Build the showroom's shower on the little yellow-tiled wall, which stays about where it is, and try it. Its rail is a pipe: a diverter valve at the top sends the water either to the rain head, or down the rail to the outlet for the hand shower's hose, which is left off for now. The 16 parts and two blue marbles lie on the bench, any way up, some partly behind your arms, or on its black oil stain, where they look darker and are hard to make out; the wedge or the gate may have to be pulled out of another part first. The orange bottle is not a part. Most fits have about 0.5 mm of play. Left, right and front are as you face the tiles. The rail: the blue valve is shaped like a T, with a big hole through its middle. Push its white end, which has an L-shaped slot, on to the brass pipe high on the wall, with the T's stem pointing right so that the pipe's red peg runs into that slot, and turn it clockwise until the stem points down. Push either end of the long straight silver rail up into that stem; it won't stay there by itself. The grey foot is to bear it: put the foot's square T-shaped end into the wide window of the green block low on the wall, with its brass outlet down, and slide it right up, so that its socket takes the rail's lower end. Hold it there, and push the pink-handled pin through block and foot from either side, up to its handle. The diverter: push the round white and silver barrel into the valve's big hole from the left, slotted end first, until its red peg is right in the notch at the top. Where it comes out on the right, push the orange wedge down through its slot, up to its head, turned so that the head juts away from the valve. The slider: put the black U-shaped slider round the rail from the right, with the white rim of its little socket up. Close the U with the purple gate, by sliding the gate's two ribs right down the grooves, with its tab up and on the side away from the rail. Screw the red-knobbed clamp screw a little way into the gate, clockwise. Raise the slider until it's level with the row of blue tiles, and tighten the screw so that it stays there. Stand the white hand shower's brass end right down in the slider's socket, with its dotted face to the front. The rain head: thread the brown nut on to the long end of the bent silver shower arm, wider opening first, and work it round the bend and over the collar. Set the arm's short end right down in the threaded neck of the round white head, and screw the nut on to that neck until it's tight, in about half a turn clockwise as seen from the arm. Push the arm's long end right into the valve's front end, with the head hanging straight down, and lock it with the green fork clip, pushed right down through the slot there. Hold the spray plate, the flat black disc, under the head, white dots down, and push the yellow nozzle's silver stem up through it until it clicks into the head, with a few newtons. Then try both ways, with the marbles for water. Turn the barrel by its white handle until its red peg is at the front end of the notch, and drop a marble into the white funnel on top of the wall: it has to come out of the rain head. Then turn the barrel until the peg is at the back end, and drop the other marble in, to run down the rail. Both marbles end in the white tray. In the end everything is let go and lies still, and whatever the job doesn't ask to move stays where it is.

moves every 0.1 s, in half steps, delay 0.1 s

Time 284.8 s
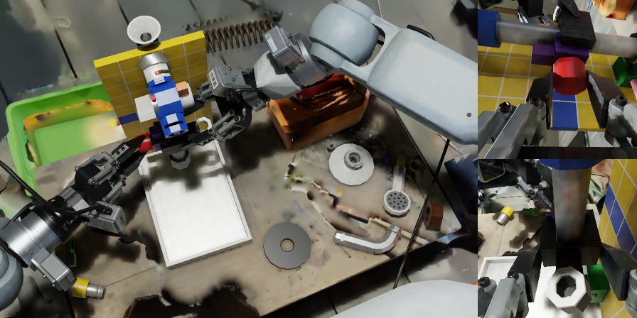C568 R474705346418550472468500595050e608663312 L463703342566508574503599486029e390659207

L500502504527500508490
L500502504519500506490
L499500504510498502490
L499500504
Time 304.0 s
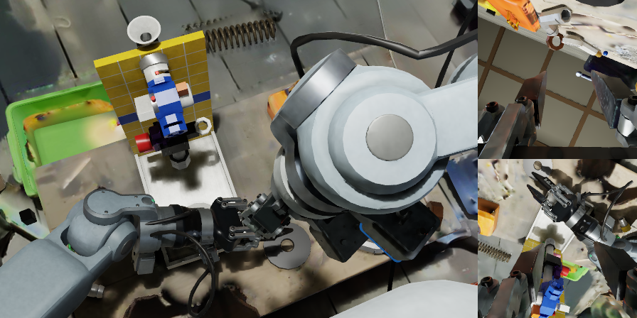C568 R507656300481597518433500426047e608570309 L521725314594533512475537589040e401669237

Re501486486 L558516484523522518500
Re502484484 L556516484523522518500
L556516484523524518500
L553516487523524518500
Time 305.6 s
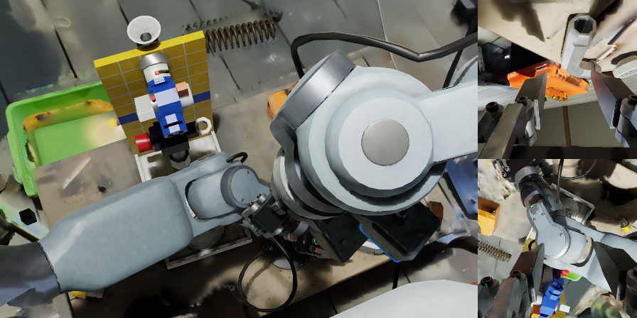C568 R507656300481597518433501425047e608566305 L549736309574566490521491597040e420660270

L510506508506510507500e522466537
L504508510506508507500
L503504508503504503500
Re503494493 L500502504
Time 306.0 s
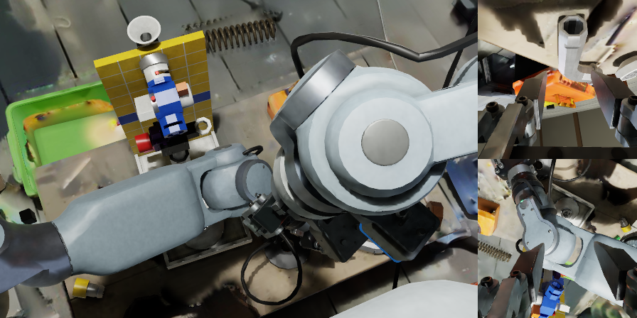C568 R507656300481597518433501425047e608566305 L551737310571569488528488595040e423655276

Re503494493
hold
hold
hold
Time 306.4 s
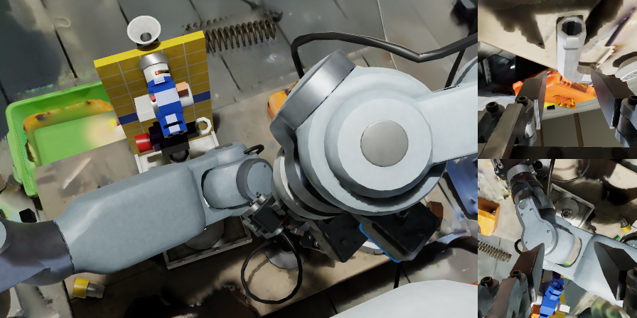C568 R507656300481597518433501425047e608566305 L551737310571570488528488595040e424655276

hold
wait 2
L512510496
L524522494499502502500
L528528494
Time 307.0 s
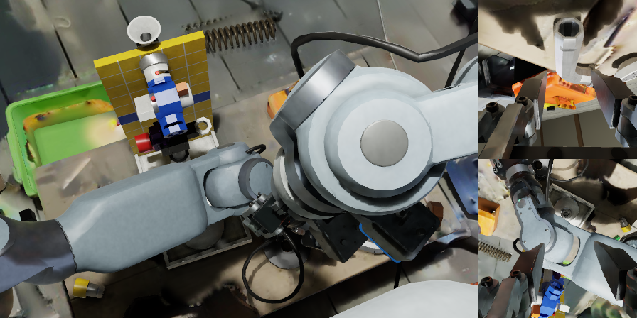C568 R507656300481597518433501425047e608566305 L552738310570570488529488595040e425655277

L523526496
L516522498e519498512
L515518495e516494513
L509514499
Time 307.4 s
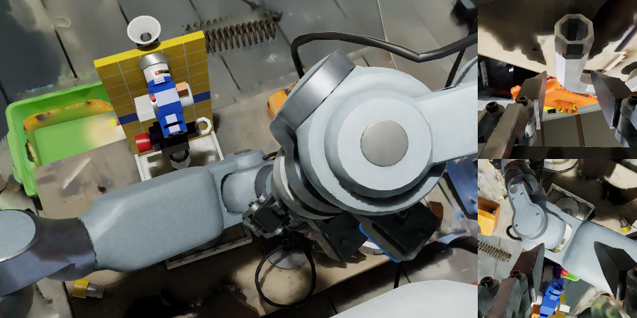C568 R507656300481597518433501425047e608566305 L557743309570570487529488595040e430657279

L506508500
L504504500500498500460
L503502499500500500460
L501502498499500502471
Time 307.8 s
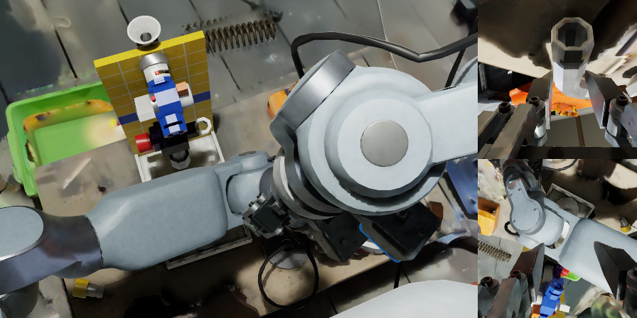C568 R507656300481597518433501425047e608566305 L558744309570570487529488595025e431657280

L501500498500500500479
L499500497500500500479
L499500497500500500479
L498484499
L498468499
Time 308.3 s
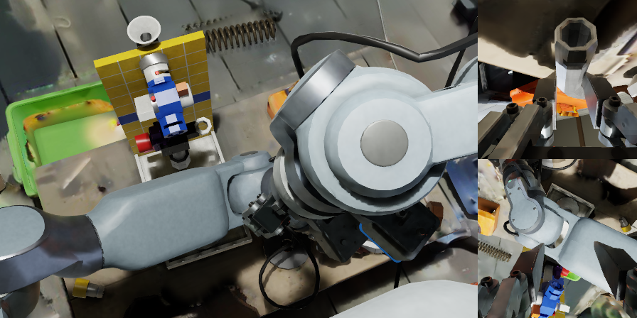C568 R507656300481597518433501425047e608566305 L558744309569571487530488595022e431656280

L500458500
L503460499
L501472498
L500480500
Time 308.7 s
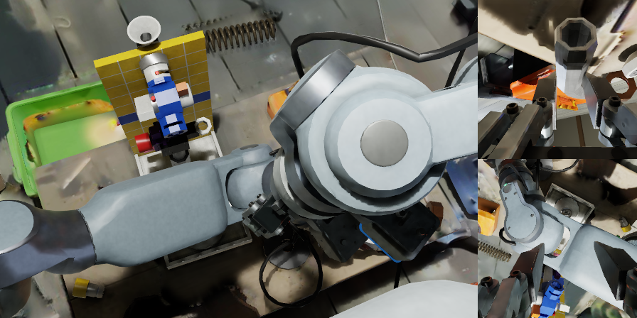C568 R507656300481597518433501425047e608566305 L558738309569571487530488595022e430654280

L498490499
L500494500
hold
hold
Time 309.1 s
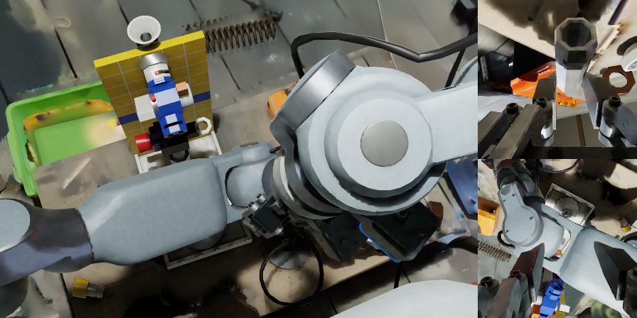C568 R507656300481597518433501425047e608566305 L558736309569571487530488595022e428653280

L481498488487490495490
L464498477475480492490
L453504473471476493490
L462496470471478491490
L461494474470478490490
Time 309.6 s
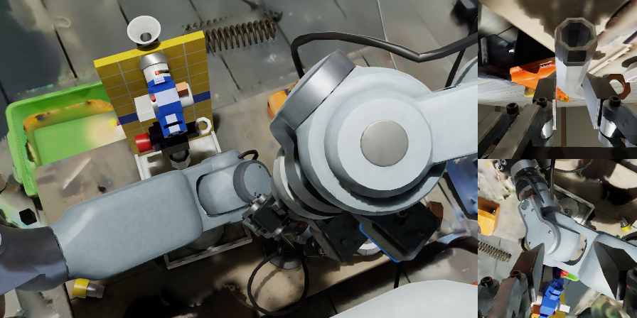C568 R507656300481597518433501425047e608566305 L551736305575565486516503599022e421656273

L458494477470478490490
L455494482471478491490
L455492484471478493490
L452488490469480492490
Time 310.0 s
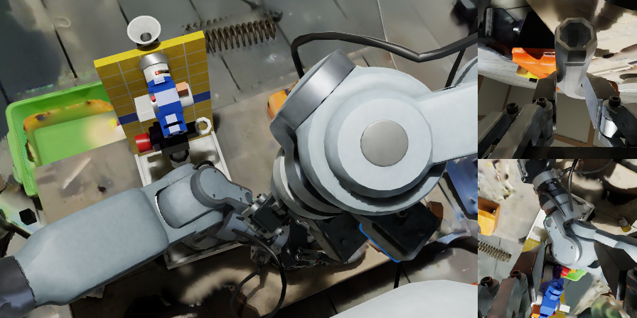C568 R507656300481597518433501425047e608566305 L542734301581557485501524597022e412659264

L451486493469482492490
L449488503468480494490
L446488506467480496490
L445486508470480494490
